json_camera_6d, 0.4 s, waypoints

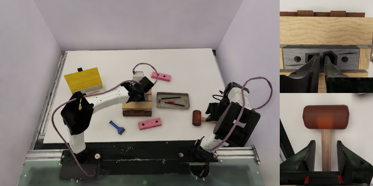R 386 130 945, -2 59 80, 20 -79 58, 45. L -15 20 979, 1 -14 99, 100 0 -1, 12. Camera 944, 0 -52 -85
{"right": {"position": [0.386, 0.130, 0.945], "rotation": [-0.980, -0.171, 0.103, 0.199, -0.786, 0.585], "gripper": 0.045}, "left": {"position": [-0.015, 0.020, 0.979], "rotation": [-0.001, -0.989, -0.145, 1.000, 0.000, -0.008], "gripper": 0.012}}

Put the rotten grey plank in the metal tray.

{"right": {"position": [0.386, 0.130, 0.945], "rotation": [-0.980, -0.171, 0.104, 0.199, -0.787, 0.583], "gripper": 0.046}, "left": {"position": [-0.015, 0.023, 0.972], "rotation": [-0.002, -0.952, -0.308, 1.000, 0.000, -0.007], "gripper": 0.000}}
